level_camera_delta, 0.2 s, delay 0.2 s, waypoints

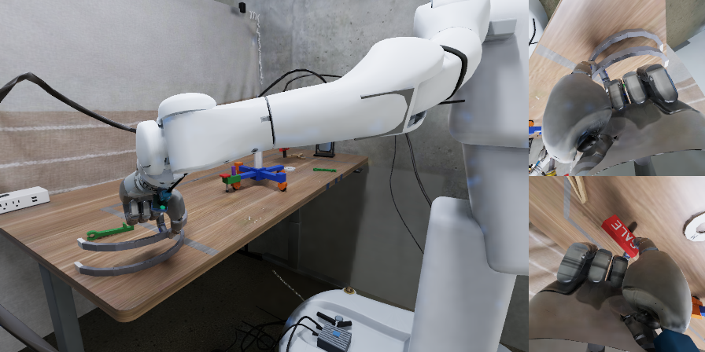R 84 245 1394, 17 96 20, 83 -3 -56, 10, tips -44 -152 230, -43 -168 230, -20 -142 134, 1 -143 131, 21 -149 123. L -199 278 546, 1 100 1, -85 0 53, 6, tips -60 157 215, -60 171 215, -32 149 122, -11 151 120, 9 157 112. Camera 329, 0 27 96, 100 0 0

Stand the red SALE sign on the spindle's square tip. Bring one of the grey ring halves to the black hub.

R483388457501483503490 L559438543499516501494t500500500
